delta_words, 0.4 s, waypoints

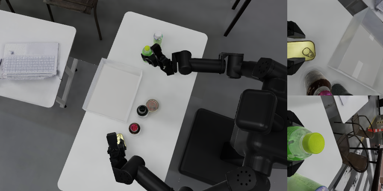R 15 1442 632, -57 51 64, 75 0 66, 57. L -152 1431 95, -12 84 53, 97 0 23, 41. Camera 1540, 0 97 24, 100 0 0

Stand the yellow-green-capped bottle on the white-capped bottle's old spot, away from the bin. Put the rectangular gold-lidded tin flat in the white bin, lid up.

R right 0 tipaway 0 close 41 L right 21 down 5 near 34 tipaway 1 ccw 4 tipleft 1 open 53
